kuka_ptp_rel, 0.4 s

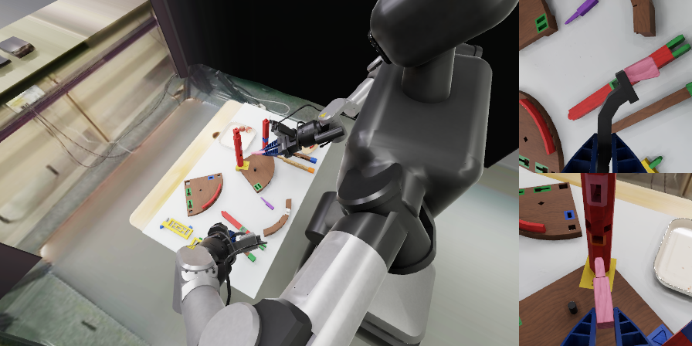R joints -17 -52 64 -117 30 39 -16, 357 -86 108, 74 41 -54, 49 -87 1, 13. L joints -48 94 -83 -101 -38 -37 68, 286 286 150, 7 -57 -82, -66 58 -47, 10. Camera 104 436 910, 24 -45 -86, -88 -47 0

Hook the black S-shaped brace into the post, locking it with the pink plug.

R: PTP_REL {A1 -0.23, A2 9.49, A3 -1.23, A4 0.24, A5 -0.09, A6 13.94, A7 -1.15}
R: GRIP(0.0)
L: PTP_REL {A1 1.14, A2 -0.82, A3 1.85, A4 -4.53, A5 5.77, A6 5.32, A7 -1.84}
L: GRIP(0.0)
